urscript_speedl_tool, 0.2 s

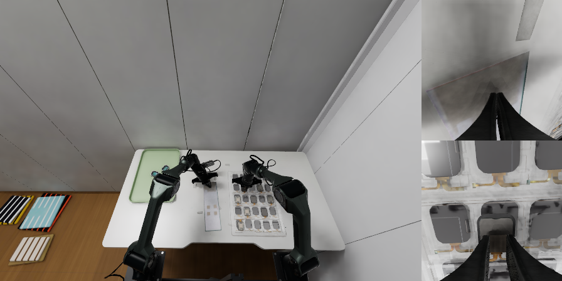R 214 946 452, 0 100 -2, 100 0 -4, 15. L 10 960 467, 46 85 -25, 88 -47 5, 0. Camera 977, 1 76 65, 100 -1 0

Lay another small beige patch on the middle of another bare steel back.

speedl(in_tool([0.000, 0.002, 0.002, 0.00, 0.00, 0.00]), a=5) # right
rq_move(227) # right
speedl(in_tool([0.000, 0.000, 0.000, 0.00, 0.00, 0.00]), a=5) # left
rq_move(255) # left
